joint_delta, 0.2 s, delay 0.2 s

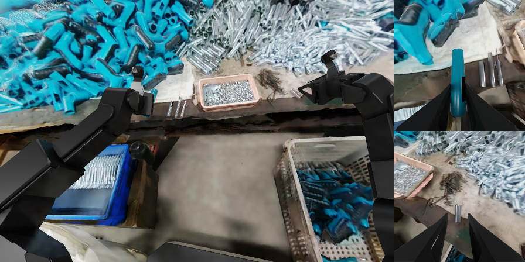R joints -81 23 50 -35 -63 34 55, 724 -206 659, 59 49 -64, 64 -77 1, 39. L joints 92 -48 -85 85 86 37 -67, 596 312 652, 53 -1 -85, 0 -100 1, 26. Camera 243 41 1149, 48 15 -86, 17 -98 -8

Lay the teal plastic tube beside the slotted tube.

R508501500493505491495499 L496500500500501499504474
